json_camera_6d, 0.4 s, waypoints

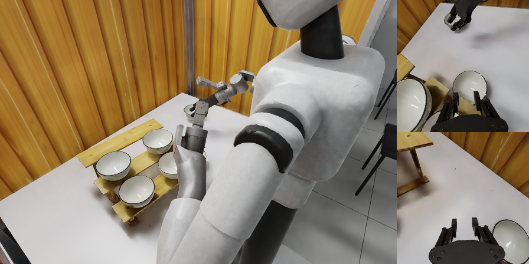R -27 -96 1080, -82 46 34, -15 -75 65, 30. L -20 35 840, -3 2 100, 98 22 2, 30. Camera 734, 0 -78 -62
{"right": {"position": [-0.027, -0.096, 1.080], "rotation": [-0.549, -0.486, -0.680, -0.147, -0.745, 0.651], "gripper": 0.030}, "left": {"position": [-0.020, 0.035, 0.840], "rotation": [0.216, -0.976, 0.025, 0.976, 0.216, 0.022], "gripper": 0.030}}

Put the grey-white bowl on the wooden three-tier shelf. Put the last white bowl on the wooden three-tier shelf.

{"right": {"position": [-0.014, -0.110, 1.183], "rotation": [-0.568, -0.520, -0.637, -0.051, -0.751, 0.659], "gripper": 0.031}, "left": {"position": [0.036, 0.090, 0.929], "rotation": [0.216, -0.976, 0.022, 0.976, 0.216, 0.015], "gripper": 0.030}}
